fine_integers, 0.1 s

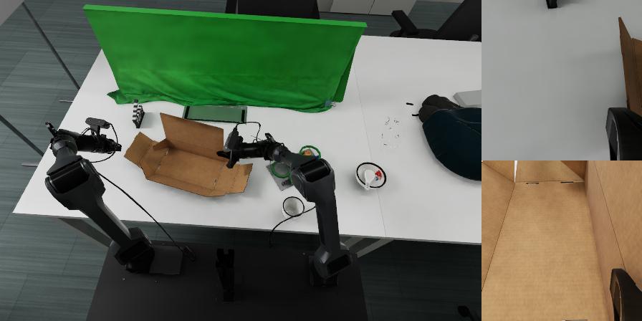R 399 80 64, 18 83 -52, 97 -22 -1, 3. L 373 475 97, 49 -26 -83, -24 -96 17, 0. Camera -167 -20 934, 52 2 -85, 7 -100 2
39858,8008,6351,-18056,-14264,-10040,262,37346,47451,9653,27927,-2705,7909,0

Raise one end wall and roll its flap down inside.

39721,8040,6167,-18139,-14326,-9973,0,37633,48298,5845,26855,-2540,8146,0
